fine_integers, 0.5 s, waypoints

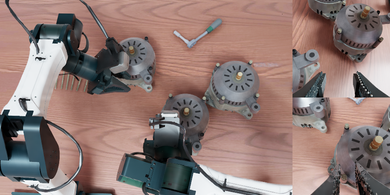R 193 7 181, 81 1 -58, 3 -100 3, 18. L 304 118 202, -7 -76 -64, -99 -4 16, 29. Camera -3 1 921, 35 8 -93, 5 -100 -7
19324,657,18132,27823,722,14252,1784,30391,11830,20198,17614,-15660,6536,2925

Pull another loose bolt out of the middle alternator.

19223,921,16012,27884,564,14325,1816,27584,1602,20111,12179,-18192,6496,2958
